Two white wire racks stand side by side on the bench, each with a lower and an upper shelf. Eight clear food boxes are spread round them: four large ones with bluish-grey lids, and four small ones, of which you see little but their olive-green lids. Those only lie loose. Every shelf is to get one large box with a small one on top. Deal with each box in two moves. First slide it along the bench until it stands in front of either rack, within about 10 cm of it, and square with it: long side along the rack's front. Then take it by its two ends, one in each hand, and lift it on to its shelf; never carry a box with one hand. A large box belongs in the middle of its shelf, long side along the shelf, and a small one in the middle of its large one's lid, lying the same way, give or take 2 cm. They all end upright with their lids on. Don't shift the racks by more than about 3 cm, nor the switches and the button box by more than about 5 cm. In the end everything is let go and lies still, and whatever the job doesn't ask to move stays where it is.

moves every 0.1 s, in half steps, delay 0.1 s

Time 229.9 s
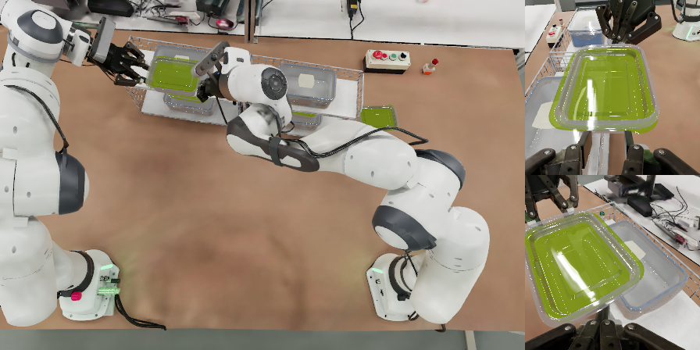C573 R461719395444570544562499579000e583657289 L427718399580560490487500401038e398646292

R488504590 L511502593
R489510566 L514506570
R492512552 L517512556
R491514527 L516514531
R490514511 L512514515
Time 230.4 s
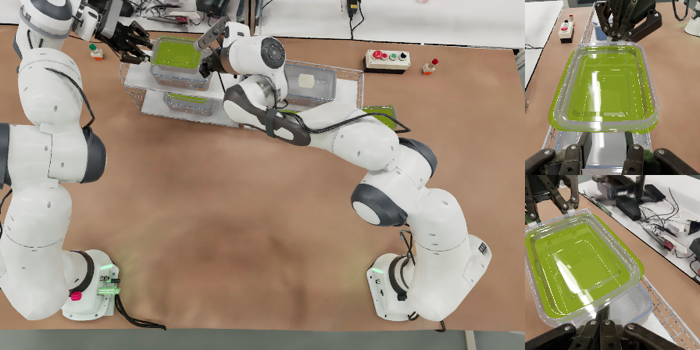C573 R462723413444570544562499579000e579669299 L428722417579560489487500401038e398658308

R487510498 L510508503
R488506496 L511502501
R496500495 L506498501
R503498495 L500496500
R518494491 L483492503
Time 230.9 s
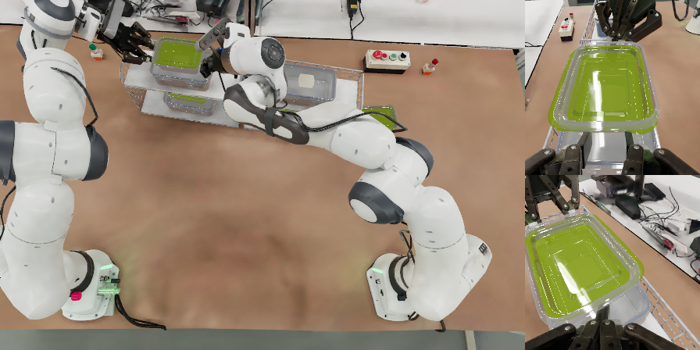C573 R462725413444570544561500579000e580669300 L428724417580560489487499401038e397660310

R534490490 L465490507
R545472487 L453470505
R542456483 L453454499
R527452482 L470448493
R514462485 L481456493
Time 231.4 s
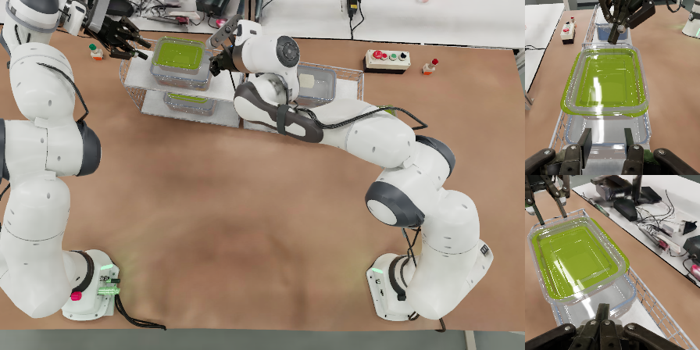C573 R470716410443570544561500579000e585661297 L419716417580559489486500401038e394659311

R504486493 L493482496
L497496501
R501504498
hold
hold
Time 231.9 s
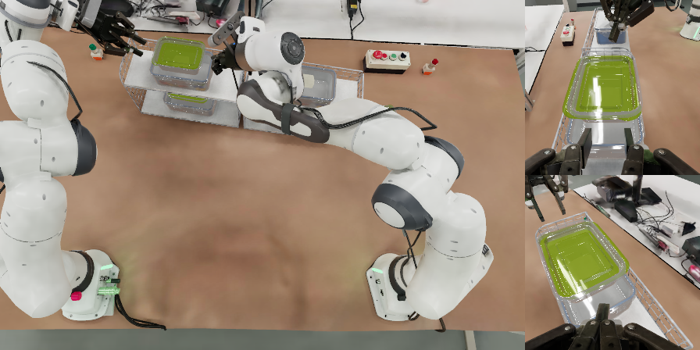C573 R471715409443570544561500579000e587658296 L418714417580559489486499401038e392657310

hold
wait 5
R517504511503500499500 L516492490
R531506523505498498500 L531484482499498502500
R566504543521488490500 L571472462500494504500
R587498553536478482500 L598468449501490507500
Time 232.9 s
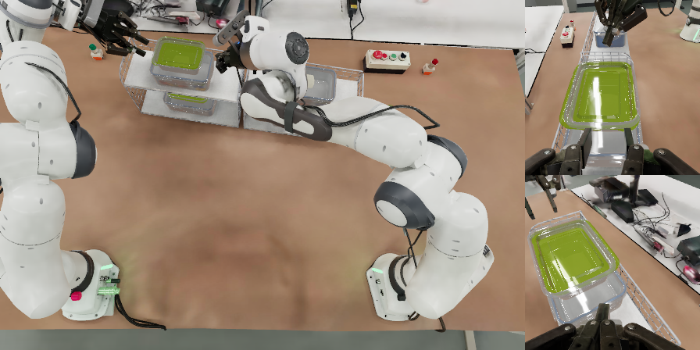C573 R477715414444568546558492581000e591656296 L425710414580560489487499401038e395654303

R605488554551474474514 L620476436501486507490
R607484546557470471508 L620488436501486507490
R611482534558468469514 L617504434500486504485
R623484531556468466505 L616512436500486504494
R633484525552468464514 L615526437502486505489
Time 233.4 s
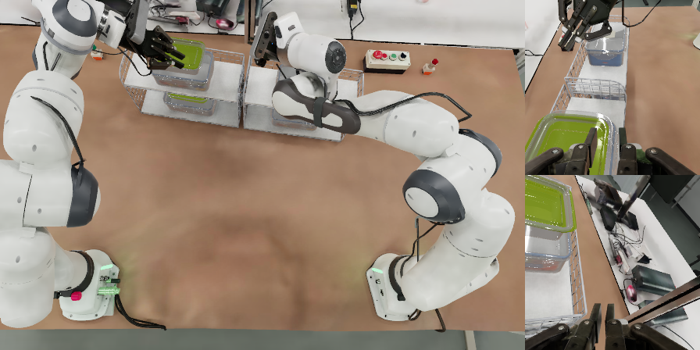C573 R507711427446556563525439575017e606650298 L457708397577564498498499400021e405644280

R630486514547466465508 L616532440502486505494
R628494509539468468513 L612544443501486503488
R579498504521480481508 L561528468500492500493
R578500502518480482505 L561532468502492501495
R588504495521470472508 L575542462499492502495e539522464
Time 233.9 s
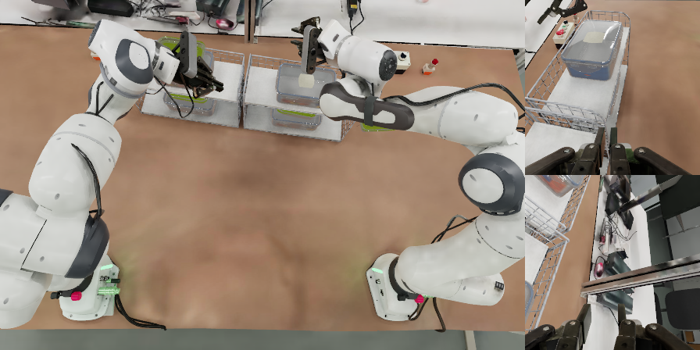C573 R533709429443550566491417555033e633648299 L480716385575566504507499400009e413644264

R645510502520468465508 L615568442501492503495e555534449
R653524504511466465516 L611588449503492504491
R623526496504462466510 L595582459500492500500
R623538497498462461515 L585582460500494500495
R631544504495462457508 L590590460
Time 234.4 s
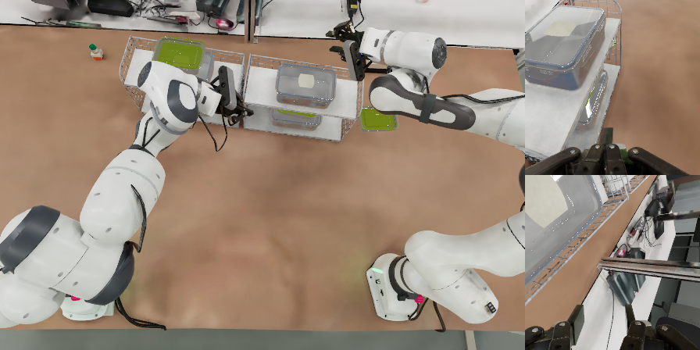C573 R570716429444563553448423537048e661654298 L507737371573568508512499401000e424654257

R620556503490462454516 L586602463
R617564504488462453509 L582604468502498501500
R617578504487464451515 L573606472
R613584504485464450508 L573610472
R602596503484468452511 L560602479
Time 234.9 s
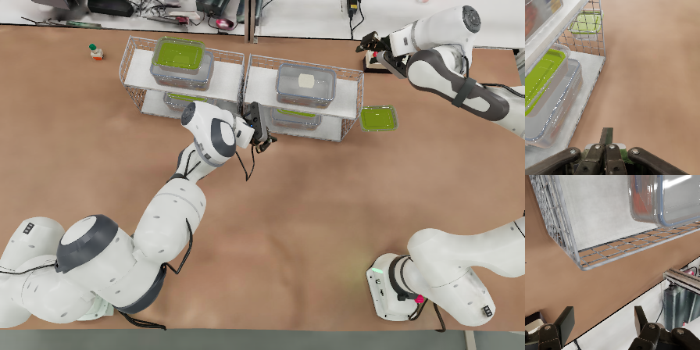C573 R601734428464589528411458518073e670661299 L527765360571570509512499401000e436669254

R596600502485472454505 L550590485
R588610495487476460505e493534537 L529548497e521546499
R584616489485480463500e499540533 L513518500e511526497
R568624481486484470500 L503498504
R556626479488486476500 L500496500
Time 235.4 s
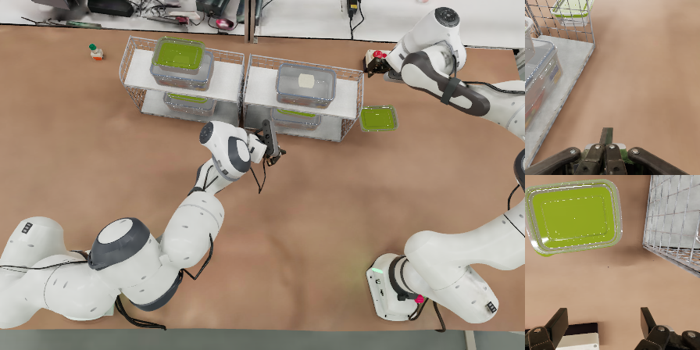C573 R623763424493599509400493500079e667667306 L534778357572569509513500401000e442680255

R532612476492492485500
R523600478495496493500
R514558487
R507526495
R504502502e512512499
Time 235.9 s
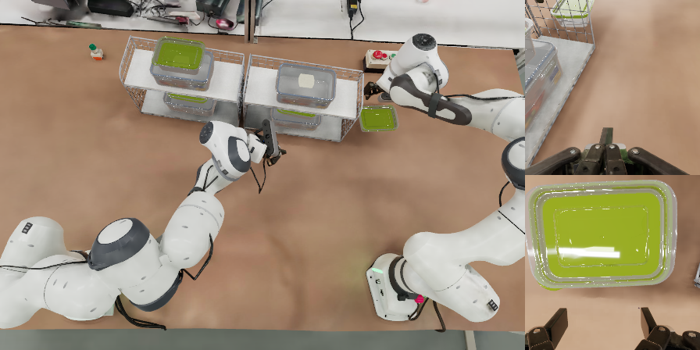C573 R627783419499600505400499495079e668674310 L534778357572569509513500401000e442680254

R504502500e512510499
R506504501
R508504502
hold
R504502502
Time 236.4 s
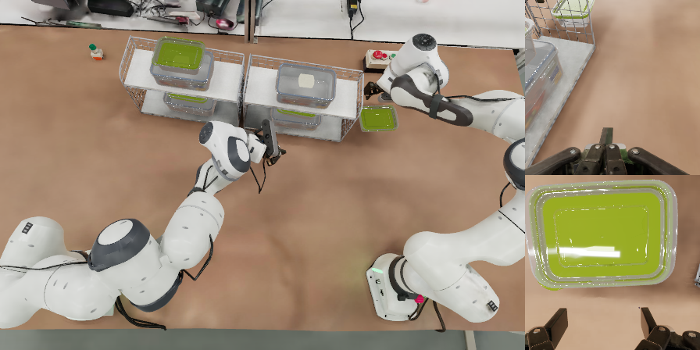C573 R628783419499600505400499495079e669675310 L534778357572569509513500401000e442680254

R504502502
R504502502
R504502502
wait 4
R500510500
R500520500
R500542500500498500500
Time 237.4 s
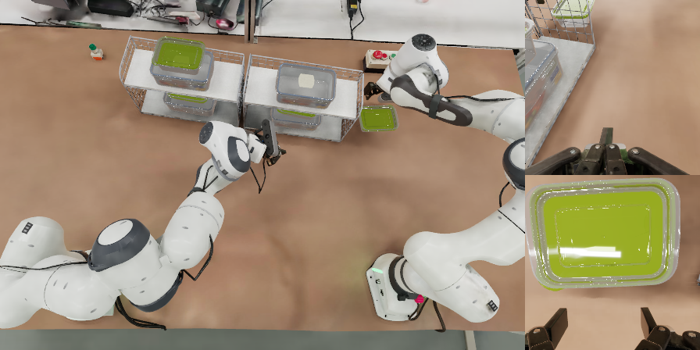C573 R628785419500600504400500495079e669676311 L534778357572569509513500401000e442680254

R500556500
R500550487
R501532476
R508508457503510499500e524486474
R516500447503520499500e526472466
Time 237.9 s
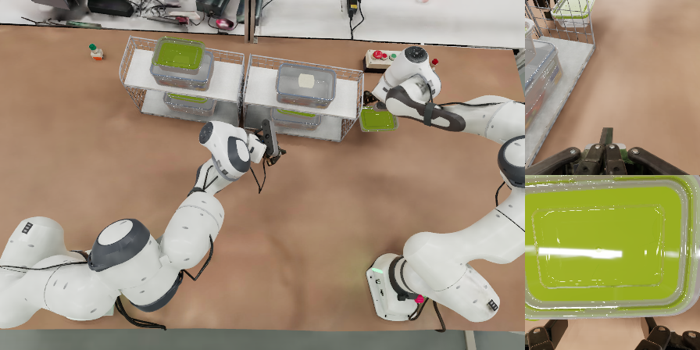C573 R629795415500600504400500497079e671678310 L534778357572569509513500401000e442680254

R515496431502524501500
R512496423500524500500
R497496409500516500500
R489496402
R487498394
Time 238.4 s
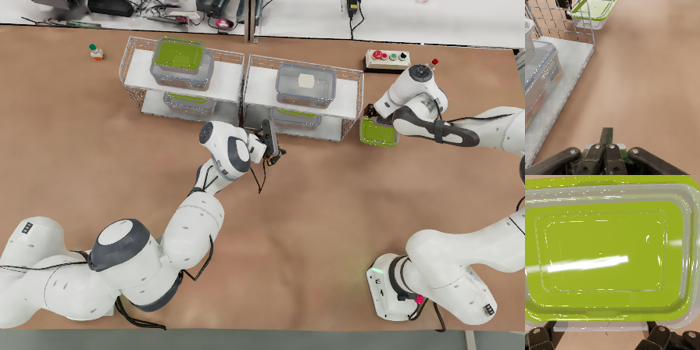C573 R630795395501600504401500513079e675668300 L534778357572569509513500401000e442680254

R489498393
R488498400
R487496406
R491496421e482454461
R492498431e479458467
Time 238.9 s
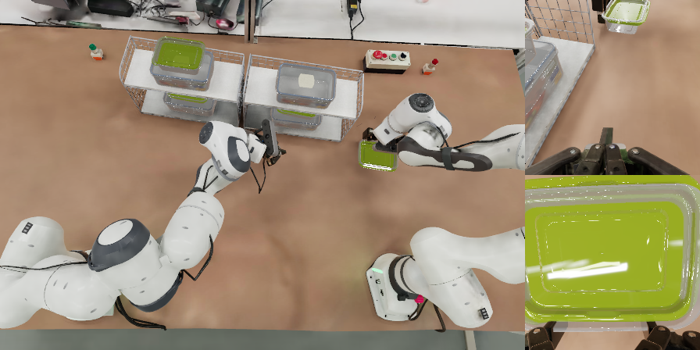C573 R627794371501600505401500513079e675657289 L534778357572569509513500401000e442680254

R494498450
R495498461
R501496489500502500500
R504496509
R511472523496518503500
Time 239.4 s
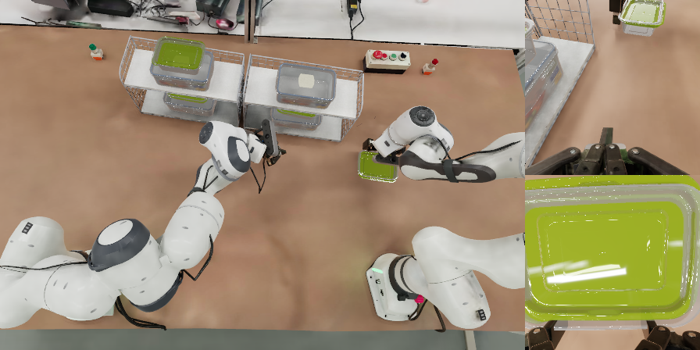C573 R626794365501600506401500514079e673651284 L534778357572569509513500401000e442680254

R518450527490532506500
R529426513484550510491
R534420490479562514491
R532436473478566520486
R530454468481568524493
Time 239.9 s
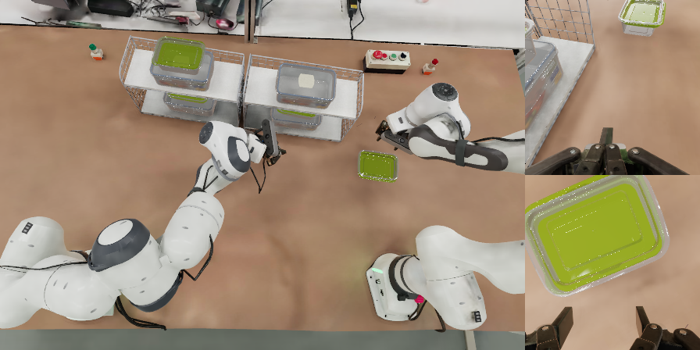C573 R633778367490599494419496559068e675649276 L534778357572569509513500401000e442680254

R525476464482568527488
R521484459482566527494
R521494455483564529488
R522498453484566532493
R526510444486566531490
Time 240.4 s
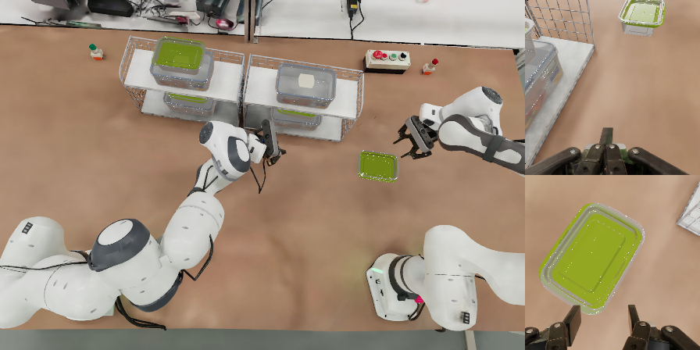C573 R640774358461592493471495596049e681650261 L534778357572569509513500401000e442680254

R530518437487566529495
R524524440494554521500
R523524447497542514500
R508516471499522506500
R500504491
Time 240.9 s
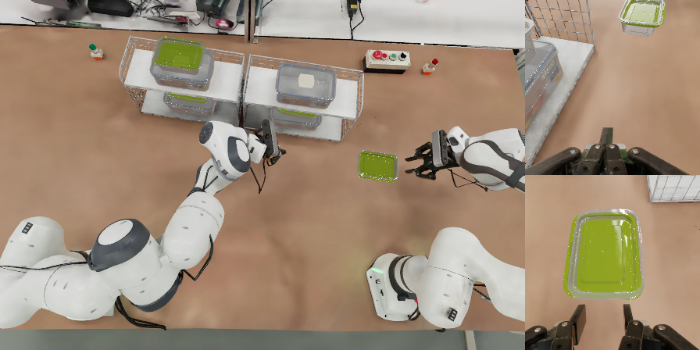C573 R647779344446584508515500599044e686653245 L534778357572569509513500401000e442680254

R494498504
hold
hold
hold
hold
hold
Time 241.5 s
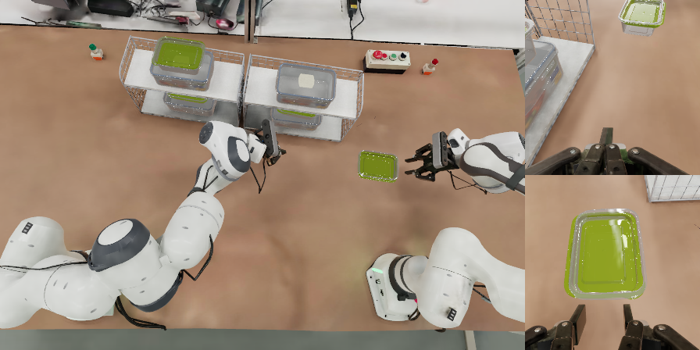C573 R647779345446584508514500599044e686653244 L534778357572569509513500401000e442680254

hold
hold
hold
R499510502
R501520503
R501544503500498500500
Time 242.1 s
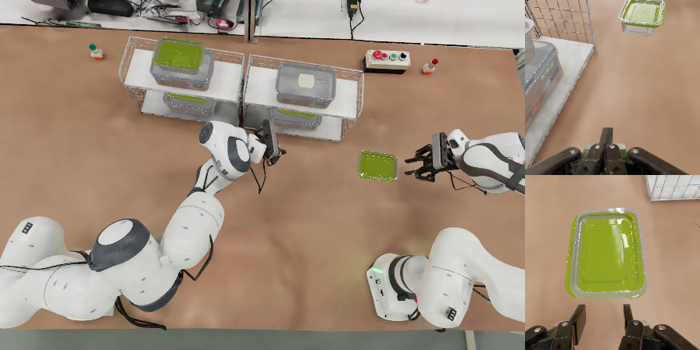C573 R647781344446584508515500599044e687654246 L534778357572569509513500401000e442680254

R501562503
R490558506
R480546508
R464522509499498497500
R451510509
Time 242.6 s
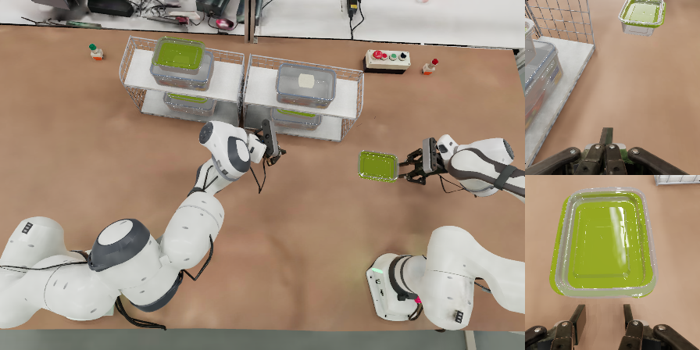C573 R643792345446584507513500599044e690657255 L534778357572569509513500401000e442680254

R434502511
R427502510
R413502512
R405502514
R401502514
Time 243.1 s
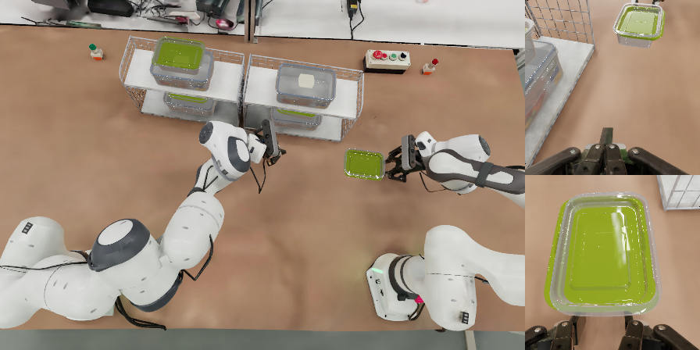C573 R622792348446584507512500599044e687657265 L534778357572569509513500401000e442680254

R401504514
R402504513
R401504514
R403502514
R405504514
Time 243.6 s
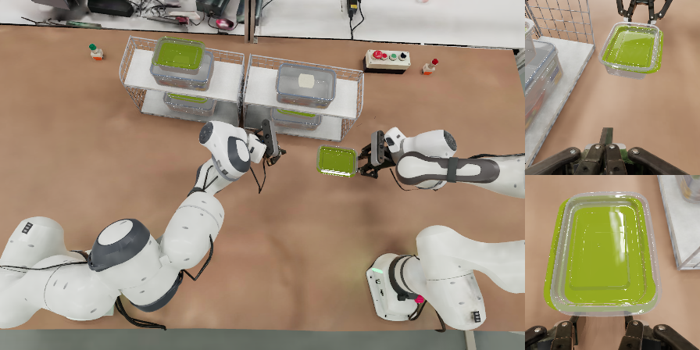C573 R596792351446584507512500599044e679656282 L534778357572569509513500401000e442680254

R421504514
R431504512
R449502508
R459502506
R482504504
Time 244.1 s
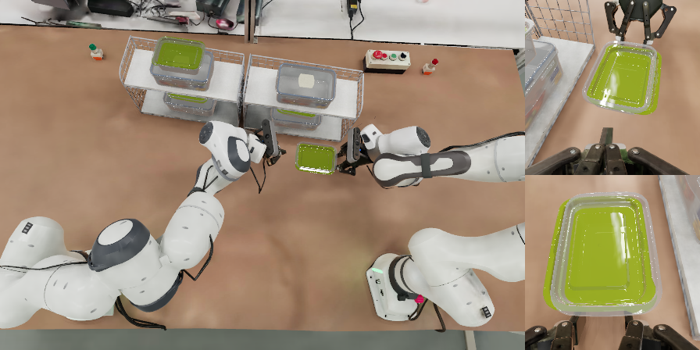C573 R580792353446584507513500599044e672657293 L534778357572569509513500401000e442680254

R501504503
R521502499501500512500
R530500495503500521500
R523498494502500535495
R513498496505498539495
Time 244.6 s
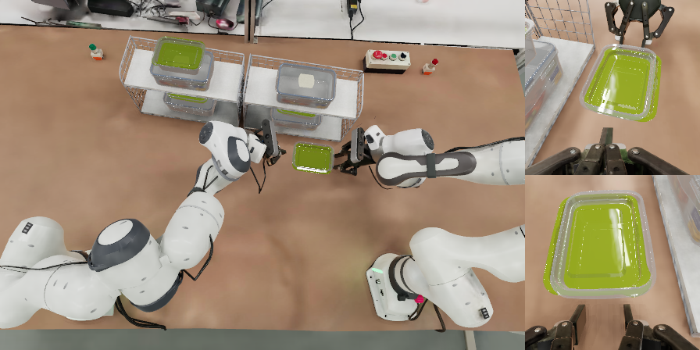C573 R584792353436577509514500599043e680663291 L534778357572569509513500401000e442680254

R496496500503498524500
R497500501501500507500
R494500499
R491500500
hold
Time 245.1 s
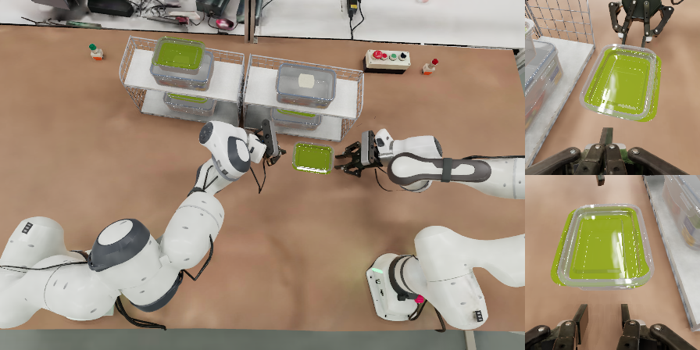C573 R584792353429570509513500599039e692674285 L534778357572569509513500401000e442680254

hold
hold
hold
hold
hold
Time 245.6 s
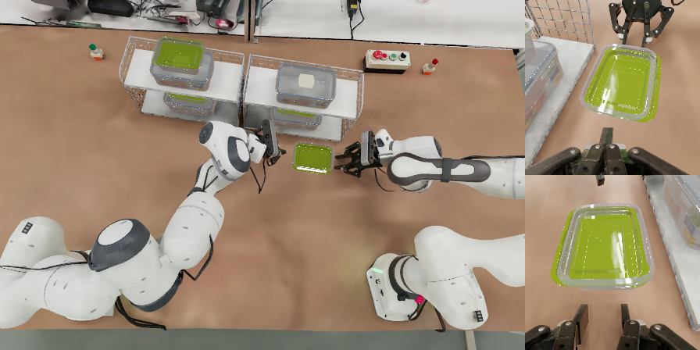C573 R584792353428569509513500599039e692674285 L534778357572569509513500401000e442681255

hold
L504510502
R502498501 L510520503
R504498497 L520542506
R503496495500498500500 L527558509499498502500
R496496495 L532554512
R488496501 L537540510
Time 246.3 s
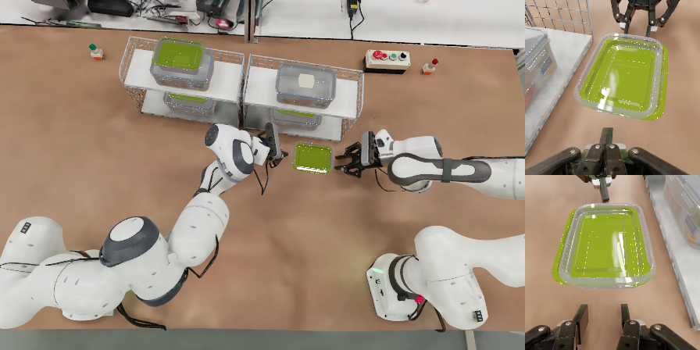C573 R584792352428569509512500599039e692675286 L538789359571570509513500401000e444688257

R478500507 L537514507
R471502512 L532506507
R475502510 L525502504
R481502506 L520502501
R490498502 L512498499
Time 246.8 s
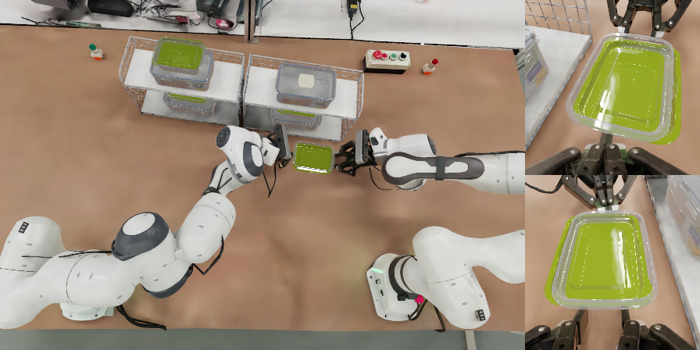C573 R579792354428569509512500599039e690674289 L545791360571570510514500401000e446694260

R489494499 L513492497
R485470499 L506468496
R482446500 L504444497
R474406498 L495402493
R469384495 L489382490
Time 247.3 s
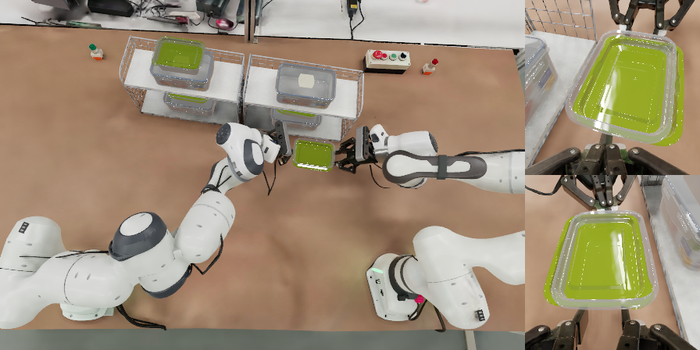C573 R578783355429570510513499599039e689670285 L544782362570570511514501401000e444689259

R462370494 L485370490e478430464
R462372494 L485372490e477436466
R462372494 L485374490
R462372494 L483374489
R462370494 L483372489
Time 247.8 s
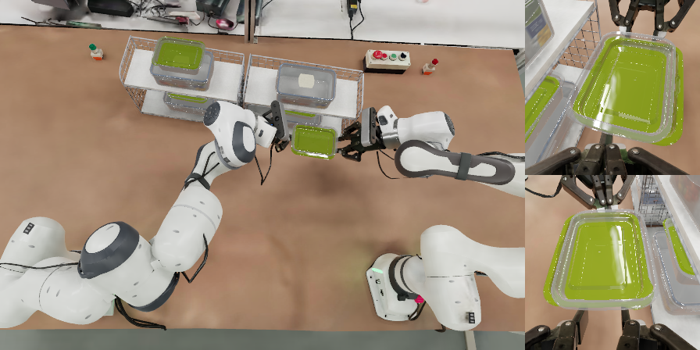C573 R571751356429569510513499599039e688659271 L537750363571570511514501401000e438673252

R462372496 L484374492
R462376494 L485378490
R462380494 L485382490
R470412493 L492414489
R476440494 L498442490
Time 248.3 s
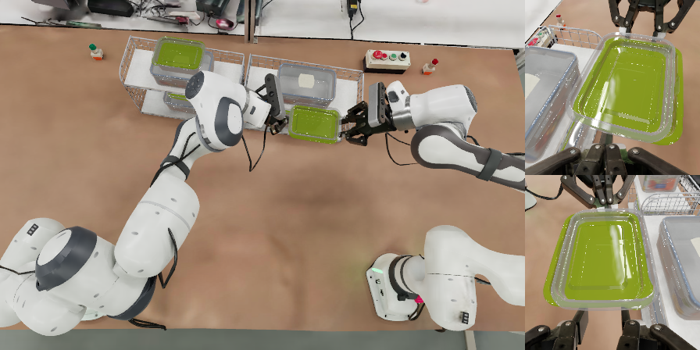C573 R565721357429570510513499599039e687655263 L531720363571570510514500401000e431660250

R483476494 L505480491
R486488493e504506509 L509492491
R488496494e504506509 L510498489
R488498494 L509498491
R487500495 L509498491
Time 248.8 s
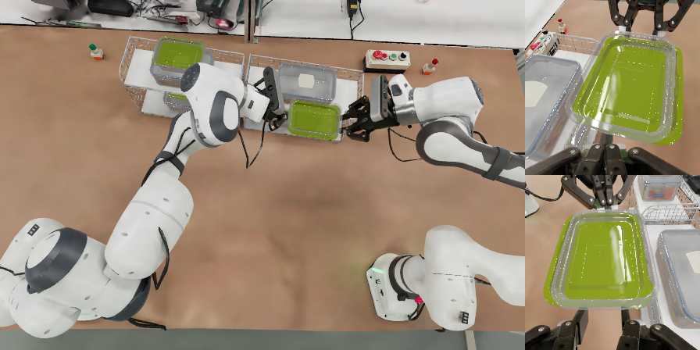C573 R564719357429570509513500599039e687655263 L531718363571570510514500401000e429658250

R487498495 L509498491
R487498495 L509498491
R487498495 L509498491
R487498495 L509498491
R487498495 L509498491
R487498495 L509498491
R487498495 L509498491
R487498495 L511498492
R486498511 L510498507
R485498529 L508498524
R481498569 L506498564
R479500595 L503498591
R479500613 L504498610
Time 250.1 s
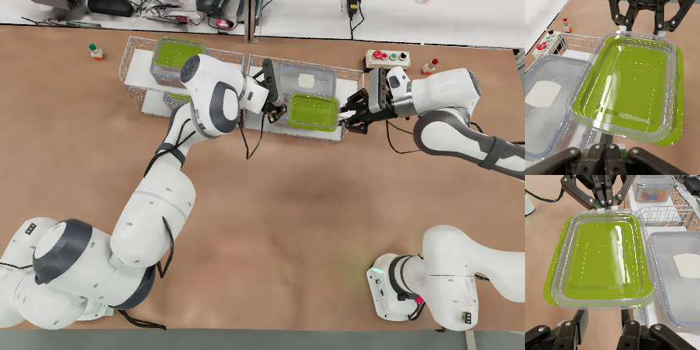C573 R563719369429569510513500599039e684655271 L529718375570570511515500401000e431662259

R480500613 L505498608
R487504601 L512502596
R489506591 L515506586
R494512569 L519510564
R495514554 L519512550
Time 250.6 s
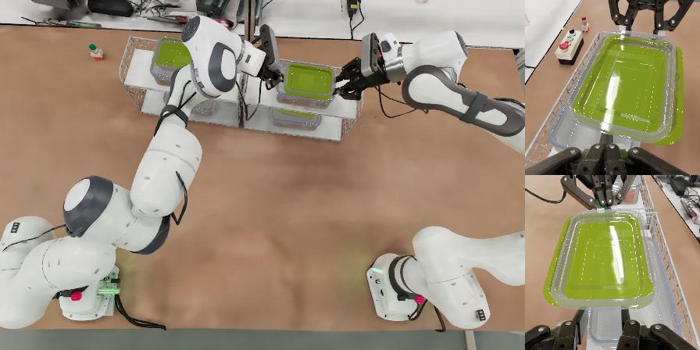C573 R562721394429570509513500599039e675657289 L529720400570570510514500401000e433672280

R493516528 L517514524
R491516513 L515514510
R488510501 L511508497
R487504500 L511502497
R492500498 L505498496
